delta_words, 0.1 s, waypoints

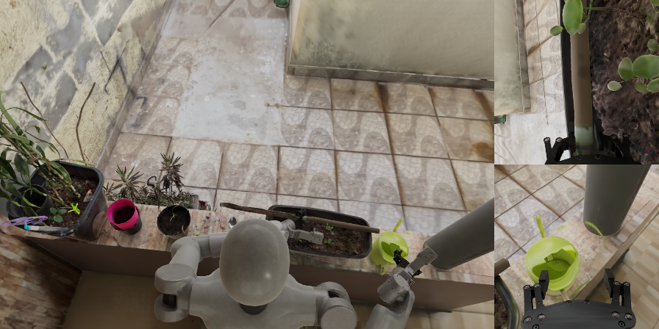R 652 1177 321, 63 58 52, 64 0 -77, 71. L 280 1277 536, 58 62 53, -13 71 -69, 23. Camera 1454, 2 84 54, 100 -2 0

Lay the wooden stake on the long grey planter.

R right 0 tipaway 0 L right 1 down 5 near 2 tipaway 0 close 23
